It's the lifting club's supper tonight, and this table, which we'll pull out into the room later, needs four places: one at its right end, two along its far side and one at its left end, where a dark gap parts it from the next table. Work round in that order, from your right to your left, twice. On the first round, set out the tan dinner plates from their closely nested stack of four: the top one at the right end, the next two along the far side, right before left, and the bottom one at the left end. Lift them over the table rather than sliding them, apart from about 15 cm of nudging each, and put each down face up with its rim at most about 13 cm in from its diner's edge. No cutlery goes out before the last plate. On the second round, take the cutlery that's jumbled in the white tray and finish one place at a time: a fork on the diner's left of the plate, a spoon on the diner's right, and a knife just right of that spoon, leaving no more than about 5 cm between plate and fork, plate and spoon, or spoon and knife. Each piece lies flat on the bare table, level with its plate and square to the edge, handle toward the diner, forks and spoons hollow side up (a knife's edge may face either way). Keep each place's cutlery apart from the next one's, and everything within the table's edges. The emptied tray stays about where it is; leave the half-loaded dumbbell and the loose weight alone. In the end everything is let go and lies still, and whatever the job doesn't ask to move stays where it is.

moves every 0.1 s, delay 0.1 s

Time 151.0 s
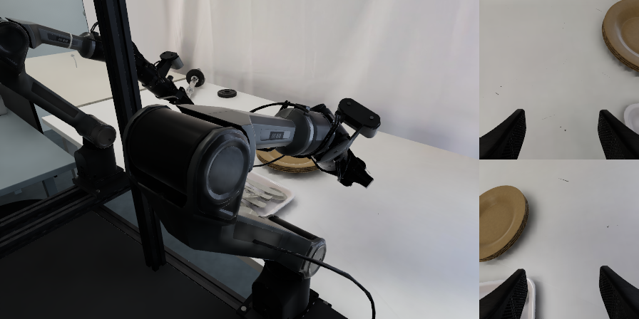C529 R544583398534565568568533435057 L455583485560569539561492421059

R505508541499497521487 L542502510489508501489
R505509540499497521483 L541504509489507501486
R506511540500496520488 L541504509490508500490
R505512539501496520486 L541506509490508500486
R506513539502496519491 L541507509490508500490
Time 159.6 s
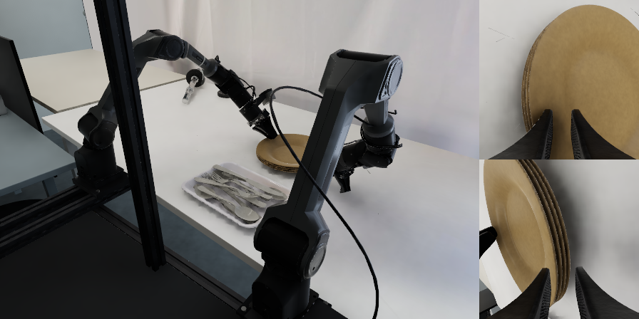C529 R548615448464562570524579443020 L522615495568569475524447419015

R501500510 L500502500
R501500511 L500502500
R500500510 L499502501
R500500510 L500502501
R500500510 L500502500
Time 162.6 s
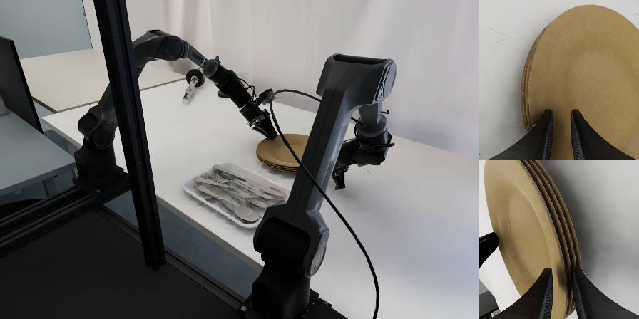C529 R547616453464561570524579443014 L522615495568569475524447419015

hold
hold
hold
R499501500500500499509
R500500499500500500509
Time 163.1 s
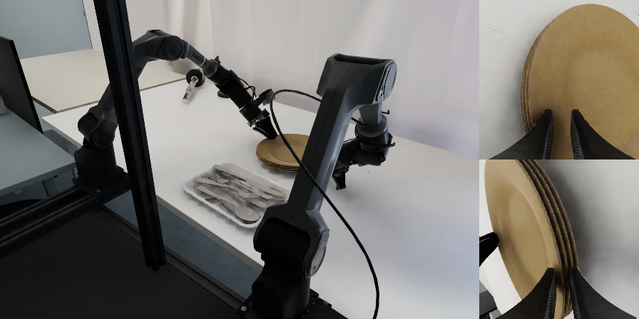C529 R547616453465561571525579444013 L522615495568569475525447419015

R503500493500500500505
R506500487
R507500486
R508493484
R508487481
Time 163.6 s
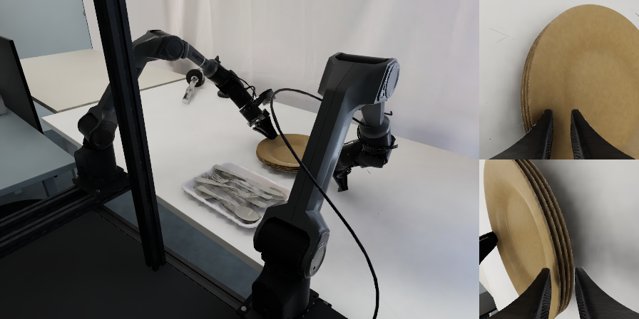C529 R548616450465561571524579444020 L522615495568569475524446419015

R505489485
R502494490
R499499495
R499501496
R499501496
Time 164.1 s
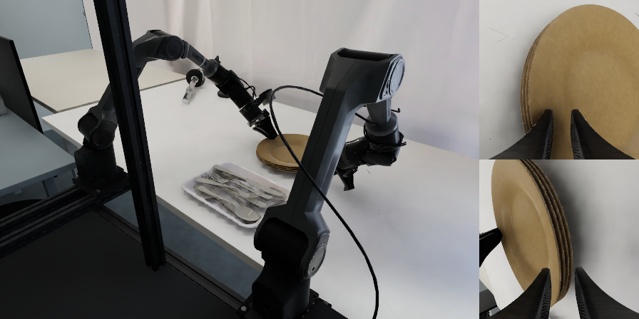C529 R550613447465561571525579444020 L522615495568569475524446419015

R499500497
R500500497
hold
hold
hold
hold
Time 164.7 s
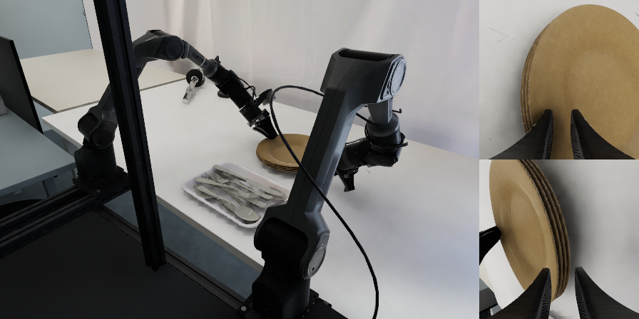C529 R550613446464561571525579444020 L522615495568569475524446419015

hold
R497503506
R495505510
R495506513
R497505512
R500505512
R502505511
R502506512
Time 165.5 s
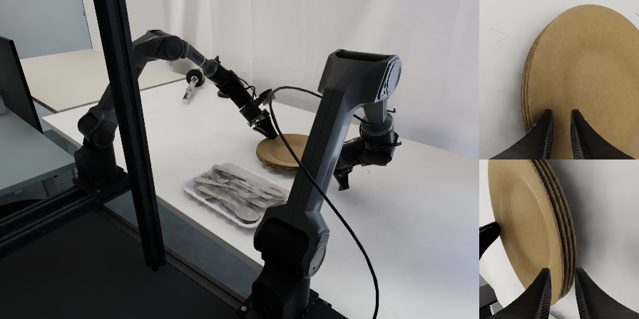C529 R547614448462561570525579445020 L522615495568569475524446419015

R502506511
R502505511
R502505511
R502504510
R503504508
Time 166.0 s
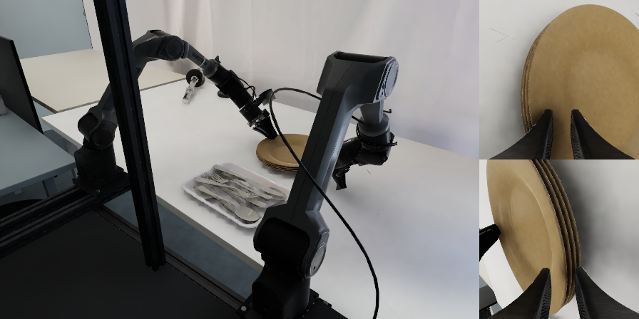C529 R546615451463561570525579445020 L522615495568569475524446419015

R504503506
R504503505
R504503505
R504503505
R504502504500502499480
R502501503500501499480
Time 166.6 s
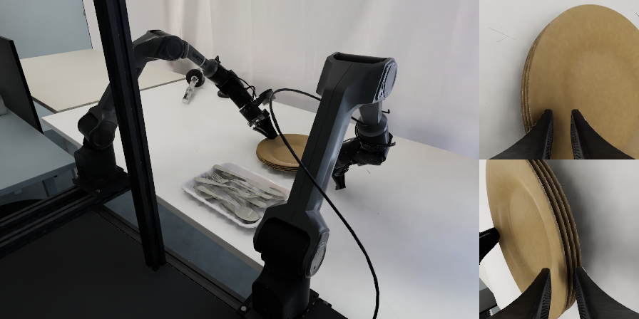C529 R546615452464561570525579444013 L522615495568569475524446419015

R501501502500500500494
hold
hold
hold
hold
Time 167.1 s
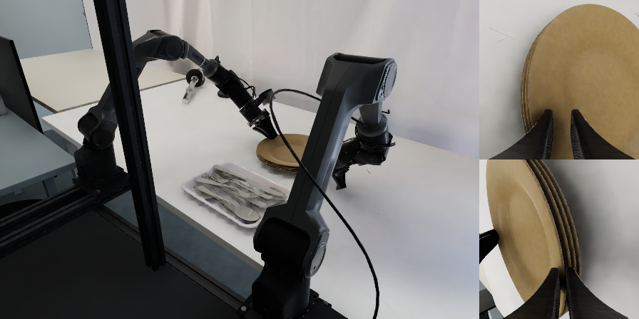C529 R547616452464561570526579444005 L522615495568569475525446419015

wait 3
R500493499 L500496500
R501486498 L500491499
R501481498 L497487503
R501476497 L494484507
R505479489 L488481517
R510483482 L484479525
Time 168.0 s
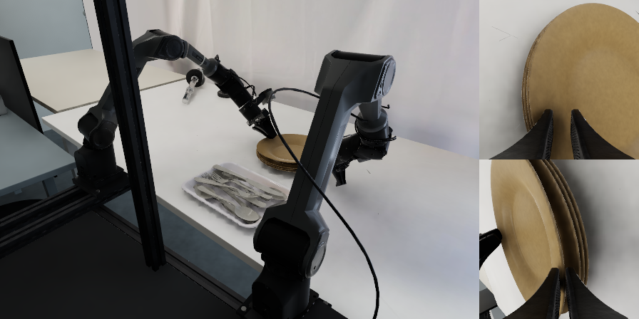C529 R547613452464562569525578443005 L521615496567570475525447419015

R510488483 L488480522
R508493480 L493477519
R503495480501498499497 L498472515501501496500
R502496479501497499497 L498471514501501496500
R502496483501497498497 L500472510501501496500
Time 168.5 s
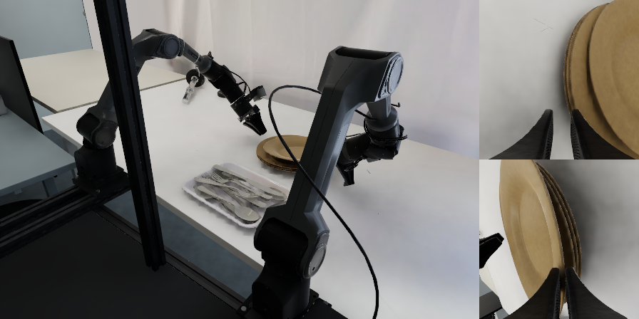C529 R551610448465562571522579442004 L513615505564573476528448419015

R500496488501497498497 L504475505500501495500
R499497491501498498497 L507476501500501495500
R498497492501498499520 L509476500501501495500
R498497492501498499520 L509476500501501495500
R498497493501498499513 L509476500501501495500
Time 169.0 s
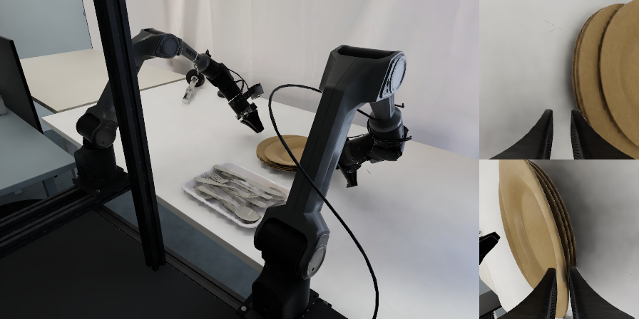C529 R552609446466562571523579443016 L512614507564573476528448419015

R496498495501497499500 L508479499501501496500
R496499497501497499500 L506483499500500496500
R497500498 L504487499
L502493500
R498504502 L501498500
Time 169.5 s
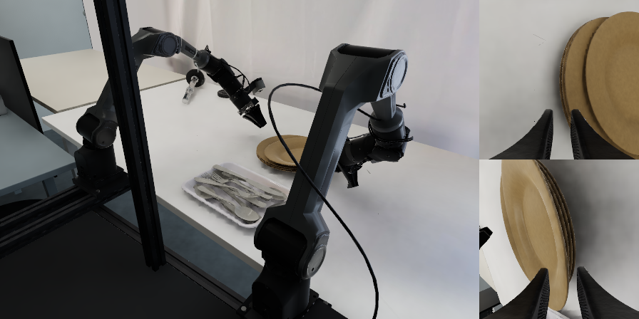C529 R551609444465561571524579444023 L514609507567570475526447419015

R498506505
R497508507
R497507506
R498508507
R500509508
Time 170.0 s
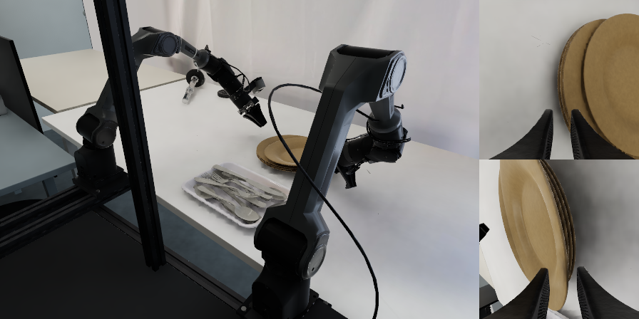C529 R550610445463561570526579445023 L514609507567570475526447419015

R500510509
R500510509
R502507508
R503504507
R504503506500502499477
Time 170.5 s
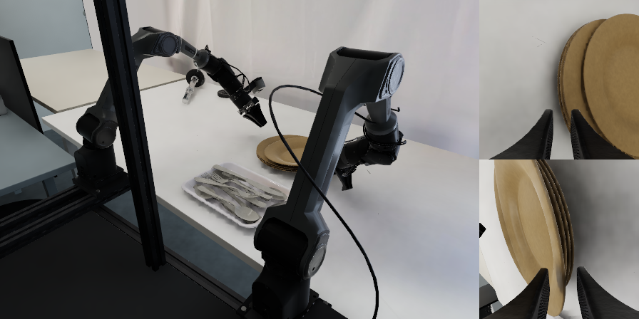C529 R548612446463561570525579445023 L514609507567570475526447419015

R504503505500502499477
R504503505500502499492
R505503504499502500494
R505503504499502499494
R504503503499502499494
